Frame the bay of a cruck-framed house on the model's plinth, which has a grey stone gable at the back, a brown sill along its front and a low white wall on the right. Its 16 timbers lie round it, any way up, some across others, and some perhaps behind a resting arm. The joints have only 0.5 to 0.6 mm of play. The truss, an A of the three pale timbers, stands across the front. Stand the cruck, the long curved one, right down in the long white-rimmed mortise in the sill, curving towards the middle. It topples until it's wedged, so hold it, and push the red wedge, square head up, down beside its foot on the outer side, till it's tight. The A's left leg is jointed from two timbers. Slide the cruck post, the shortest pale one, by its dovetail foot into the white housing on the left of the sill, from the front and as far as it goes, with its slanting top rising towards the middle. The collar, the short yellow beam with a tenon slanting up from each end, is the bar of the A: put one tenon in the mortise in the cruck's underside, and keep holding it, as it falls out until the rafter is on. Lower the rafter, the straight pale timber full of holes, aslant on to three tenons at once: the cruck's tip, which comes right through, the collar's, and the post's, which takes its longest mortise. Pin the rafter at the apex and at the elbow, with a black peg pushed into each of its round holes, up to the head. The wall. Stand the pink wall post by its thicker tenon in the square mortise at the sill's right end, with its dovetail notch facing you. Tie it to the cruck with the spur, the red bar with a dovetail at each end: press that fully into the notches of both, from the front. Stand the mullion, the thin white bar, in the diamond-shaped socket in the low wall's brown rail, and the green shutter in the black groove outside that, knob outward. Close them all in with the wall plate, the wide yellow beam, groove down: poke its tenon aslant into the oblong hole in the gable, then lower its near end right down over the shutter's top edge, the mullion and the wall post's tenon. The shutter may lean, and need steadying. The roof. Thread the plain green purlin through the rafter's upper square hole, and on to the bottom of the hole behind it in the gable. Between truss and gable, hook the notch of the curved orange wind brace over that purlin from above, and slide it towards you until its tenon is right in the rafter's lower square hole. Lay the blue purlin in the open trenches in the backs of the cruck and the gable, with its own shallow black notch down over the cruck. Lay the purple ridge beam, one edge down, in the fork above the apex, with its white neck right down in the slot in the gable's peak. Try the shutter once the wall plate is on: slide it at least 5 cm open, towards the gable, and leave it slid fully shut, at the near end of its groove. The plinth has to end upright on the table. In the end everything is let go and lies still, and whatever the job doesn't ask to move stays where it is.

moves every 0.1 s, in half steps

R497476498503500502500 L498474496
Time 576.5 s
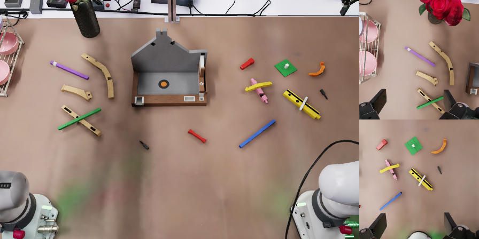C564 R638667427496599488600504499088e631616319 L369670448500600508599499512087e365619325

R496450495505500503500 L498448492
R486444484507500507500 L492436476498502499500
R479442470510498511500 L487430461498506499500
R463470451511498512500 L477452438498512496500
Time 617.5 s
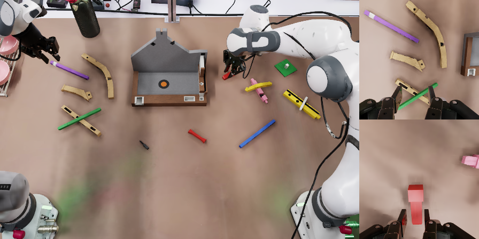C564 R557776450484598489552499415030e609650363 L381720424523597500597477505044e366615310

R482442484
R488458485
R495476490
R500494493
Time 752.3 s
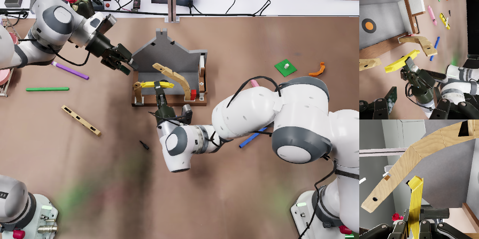C564 R478738410474497596499600503016e570647327 L459713407573563475559422479059e374619322

R512514500493498496490
R512514500493498496490
R512510500495498497490
R512506500
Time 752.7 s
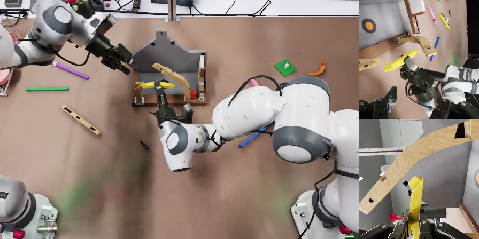C564 R478739411473500596500600501016e570646327 L459713407573563475559422479059e374619322

R508502498
R504500498
hold
hold
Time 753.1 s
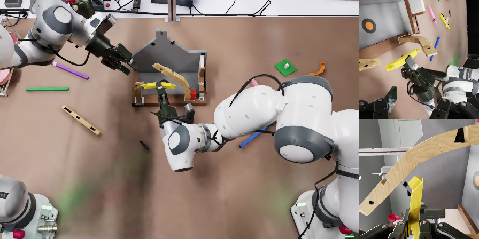C564 R479739411473500596501600500016e571646327 L459713407573563475559422479059e374619322

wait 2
R499500506
R497500512
R498500518
R498500522
R496500526500500500490
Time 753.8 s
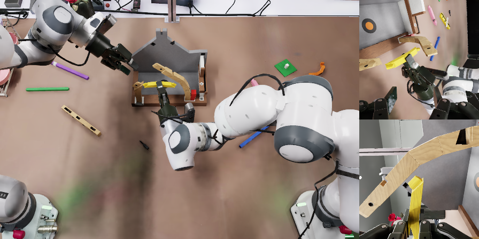C564 R480739412473500596502600500016e571646327 L459713407573563475560422479059e374619322

R495500527
R492500528
R491500530502498501490
R490502524
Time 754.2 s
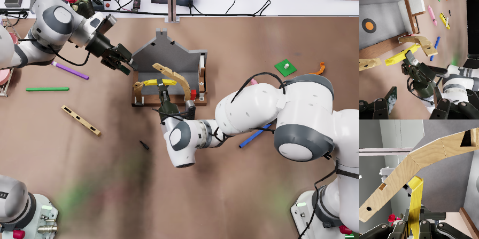C564 R480739414472500596502600501016e571646327 L459713407573563475560423479059e374619322

R491502518
R490504512
R489504510
R489504510
R489504510
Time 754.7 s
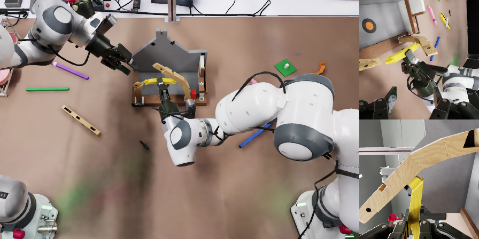C564 R480738415472499596502600501016e571646328 L459713407573563475560423479059e374619322

R491506511
R492508509
R496510507
R495512504
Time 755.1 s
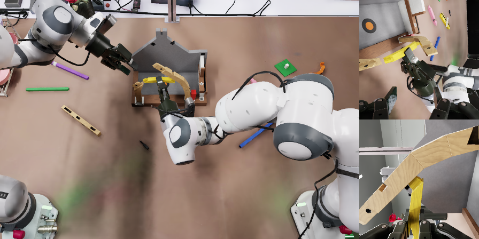C564 R479738416472499596502600501016e571646328 L459713407573563475560423479059e374619322

R497510501
R497506501
R498502499
hold
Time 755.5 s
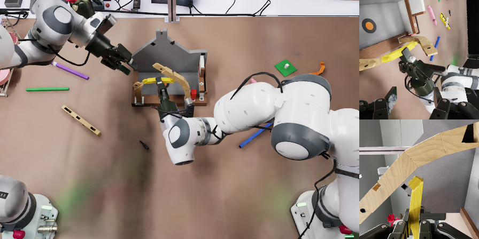C564 R479740417472500596502600501016e570647329 L459713407573563475560423479059e374619322

R501496498
R501496498
R501496498
R503496499
R503498499
R503498499
R503498499
R503498499
R506496499
R506496499500502500490
R507494500
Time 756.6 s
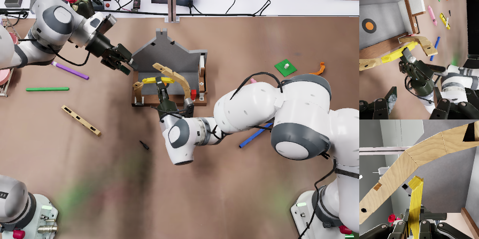C564 R479739417472499596501600501016e570647329 L459713407573563475560423479059e374619322

R508494498
R510494499
R511492497
R514490497
R517486496
R515488495
R515488495
R513488494
R513488494
R513488494
R513488494
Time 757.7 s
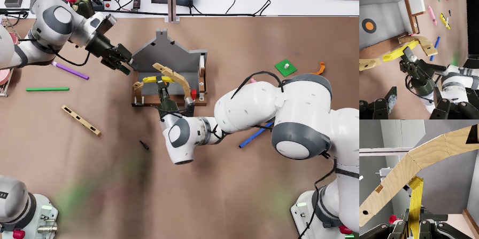C564 R479738417472499596501600502016e571647329 L459713407573563475560423479059e374619322

R513492494
R510496495
R507498497
hold
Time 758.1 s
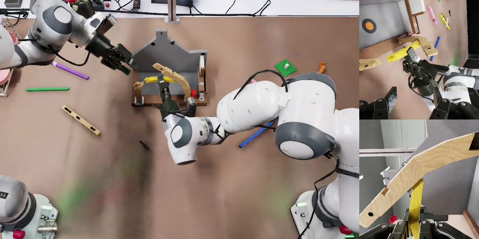C564 R481737416472499596501600502016e572645328 L459713407573563475560423479059e374619322

hold
R496504502
R496504502
R496504502
R496504502
R496504502
R496504502
R496504502
R499502502
R501500503
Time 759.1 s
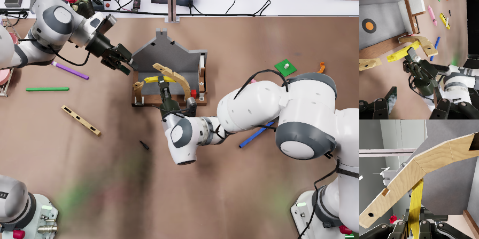C564 R481737416472499596501600501016e572645328 L459713407573563475560423479059e374619322

R502498501
R504496500
R506494501
R509492501502502501490
R507492500
R507492500
R507492500
R507494500
R507494500
R507494500
R506494499
R506494499
R506496499
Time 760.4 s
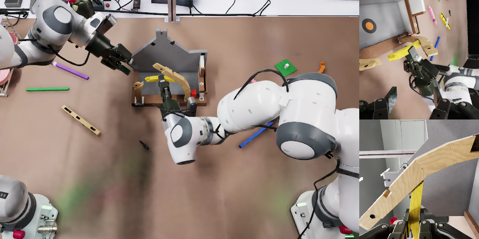C564 R482736417473499596501600501016e572644328 L459713407573563475560423479059e374619322

R504496498
R504498498
hold
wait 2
L498486499504510505500
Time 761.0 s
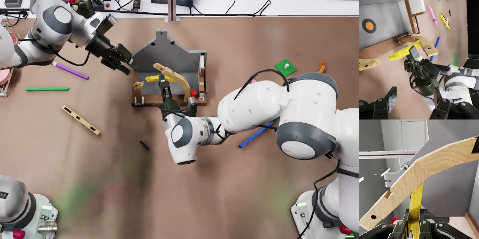C564 R482736417473499596501600502016e573644328 L459713407573564475560423478059e374619322

R499502497 L497472498508522510500
L495460497514534516500
L493450496515542517500
L488456493514544518500
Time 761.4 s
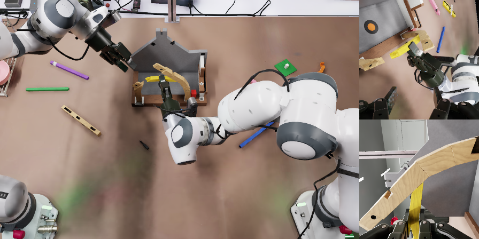C564 R482736416473499596501600502016e573644328 L457709407563572470561431462059e374619322

L485466490514546518500
L477484488514546518500
L474500486516548520500
L467516481516548520478
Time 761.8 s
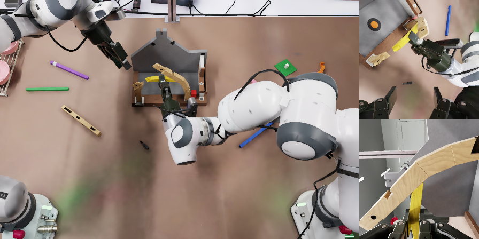C564 R482736416473499596501600502016e573644328 L452706405547581466558442442059e375619322

L462524478513550520478
L457534475513550520479
L450540474513550520495
L445548470515548521500
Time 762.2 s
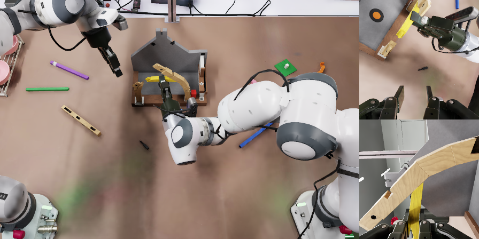C564 R482736416473498596501600502016e573644328 L444711402528589465547455424037e376619322

L438554463515548521500
L432562457515548521500
L430564454516546520500
L448546463513534513500
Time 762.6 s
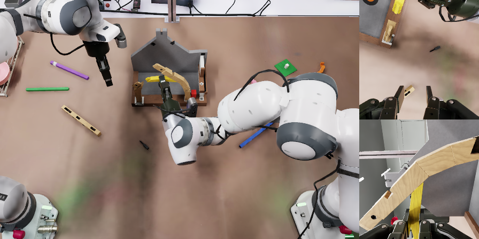C564 R482736416473498596501600502016e572644328 L435720399510594467532465412037e376618320

L446546461515532514500
L441550463516534515500
L450542466513528513500
L446548461515532514500
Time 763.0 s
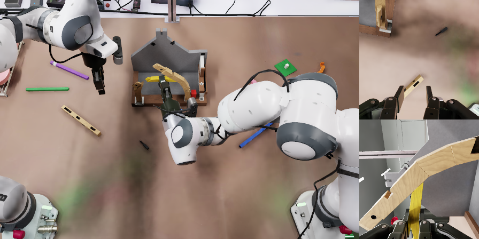C564 R482736416473498596501600502016e572644328 L428728395499596473519473406037e376617316

L442552461516536515500
L450542466513530513500
L448548463515532514500
L441552466516536515500
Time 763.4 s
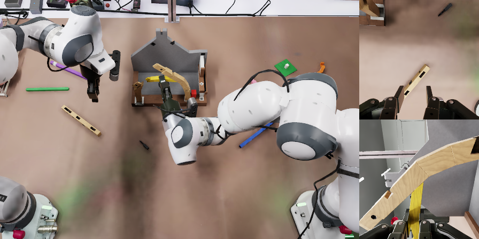C564 R482736416473498596501600502016e572644328 L420735392488597481505481402037e375616312

L454540471513530513500
L452546467515532514500
L448550470516536515500
L445556470519542519500
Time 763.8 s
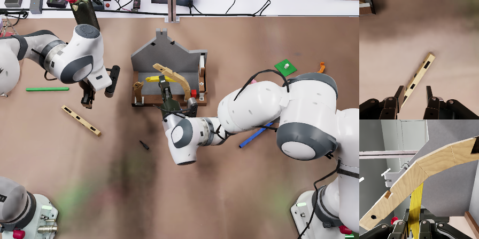C564 R482736416473498596501600502016e572644328 L413743390477597492489489401037e375615309

L443562467519546519500
L448560470521546520500
L452558475521546520500
L458554481521544520500
